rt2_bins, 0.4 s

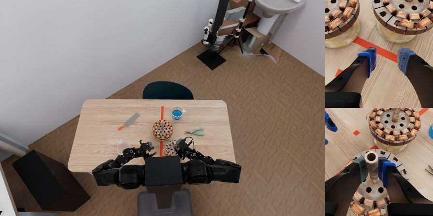R 219 -85 173, 61 55 -57, 67 -74 0, 14. L 215 57 119, 28 -75 -60, -94 -35 0, 30. Camera -161 -8 1370, 48 -1 -88, -6 -100 -2

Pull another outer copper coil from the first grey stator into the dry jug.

0 128 128 128 128 128 128 255 124 101 127 126 126 114 174
